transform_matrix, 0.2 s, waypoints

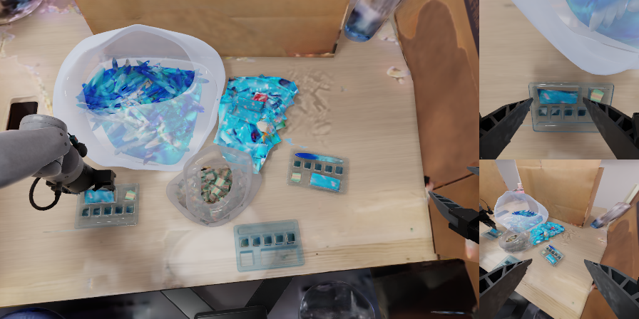R 251 -394 330, 74 31 -59, 40 -92 2, 82. L 402 295 42, 0 1 -100, -2 -100 -1, 82. Camera 94 -31 848, 41 -4 -91, -10 -99 0
right matrix: 0.534 0.401 0.745 0.251 0.253 -0.916 0.312 -0.394 0.807 0.022 -0.590 0.330; gripper: 0.082
left matrix: 1.000 -0.023 0.001 0.402 -0.023 -1.000 0.007 0.295 0.001 -0.007 -1.000 0.042; gripper: 0.082

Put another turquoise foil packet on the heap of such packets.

left matrix: 1.000 -0.026 0.003 0.404 -0.026 -1.000 0.007 0.296 0.003 -0.007 -1.000 0.032; gripper: 0.083
